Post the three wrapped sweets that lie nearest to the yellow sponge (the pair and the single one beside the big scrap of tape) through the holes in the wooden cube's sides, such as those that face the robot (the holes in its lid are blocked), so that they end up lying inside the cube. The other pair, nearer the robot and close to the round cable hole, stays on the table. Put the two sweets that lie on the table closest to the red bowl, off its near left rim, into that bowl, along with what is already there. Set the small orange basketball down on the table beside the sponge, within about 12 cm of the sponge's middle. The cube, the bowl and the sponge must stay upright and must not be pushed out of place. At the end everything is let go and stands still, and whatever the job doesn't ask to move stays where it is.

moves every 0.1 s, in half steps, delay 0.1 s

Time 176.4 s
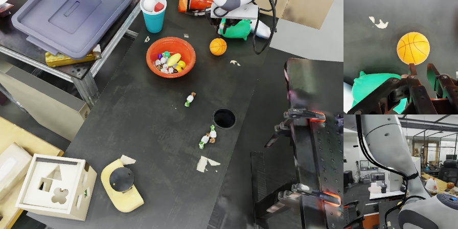C563 R545690428499600500400499506022e585539362

hold
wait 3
R500512497499500499540
R500524492499500499540
R500538489499500499540
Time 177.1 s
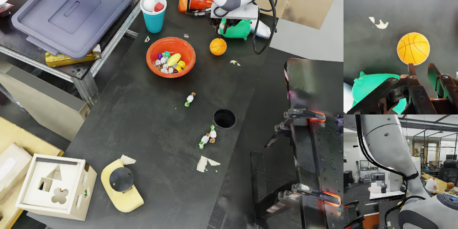C563 R545690428499600500400499506029e585539362

R499552487499500499540
R497564491500500500540
R496572496501500499535
R496574501501500499525
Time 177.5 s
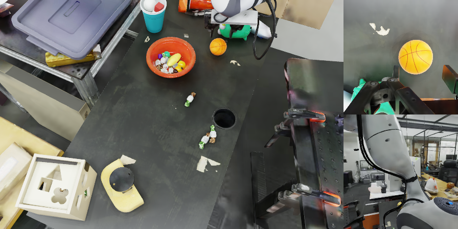C563 R546693425500600499400500506063e584540362

R493570507501500499516
R490562513503500500506
R487550515
R487544515
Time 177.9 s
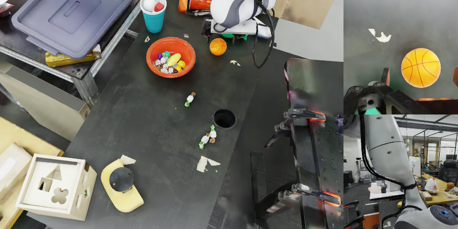C563 R547702423500600499400500505089e583546364

R489540517
R489540517
R490540515
R489542514
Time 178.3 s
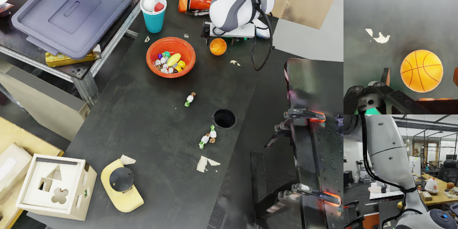C563 R546705423500600499400500505089e582549365

R490538513
R490532513
R490526513
R491522514
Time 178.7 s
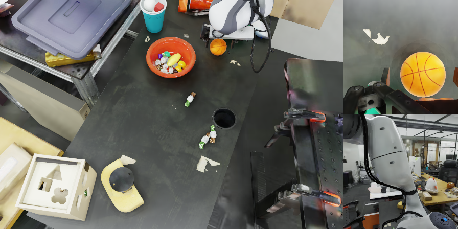C563 R546707424500600499400500505089e582551365

R490520513
R493518510
R496516507
R499510504
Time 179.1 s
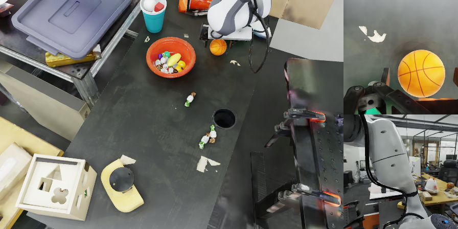C563 R545709425500600500400500505089e581553366

hold
hold
R501494499
R501494499
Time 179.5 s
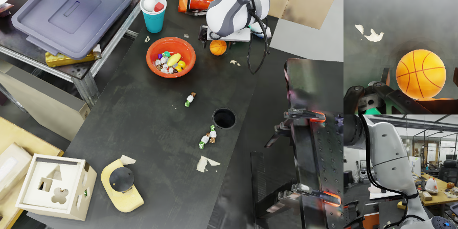C563 R545710425500600500400500505089e581555366

R503494497
R503494497
R503494497
R503494497
R503494497
R503494497
R503494497499500499460
R503496497499500499460
R504496496499500499460
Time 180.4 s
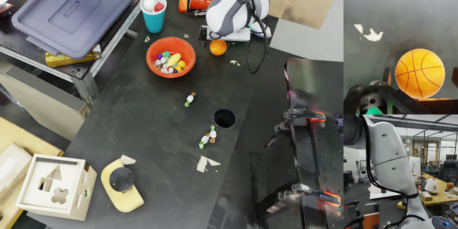C563 R545710426500600500400500505081e581555366

R504496496499500499460
R504498496499500499460
R503498497500500500460
R503500497500500500460
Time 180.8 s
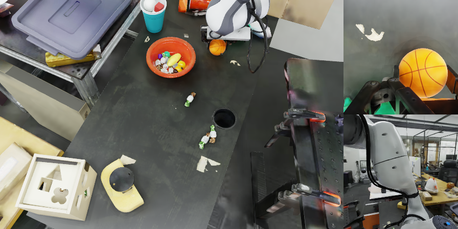C563 R545710426500600499400500505063e581554366

R501500499500500500460
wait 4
R500478500500502500490
R500456500
R499430496500506500490
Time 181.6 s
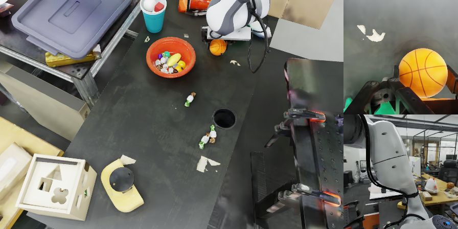C563 R545709425500600499400500505063e581553365

R496412490500506500490
R487410470499508499490
R479416450499510499490
R469440429499510499490
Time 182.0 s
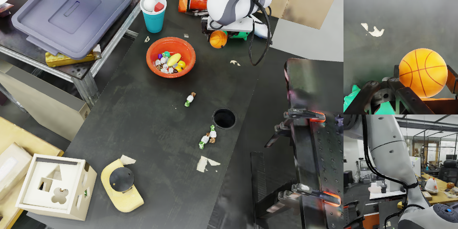C563 R543698425500600500400500508063e581545362

R465464416499508499490
R462486411499508499490
R461500415500508500490
R460504419503508500490
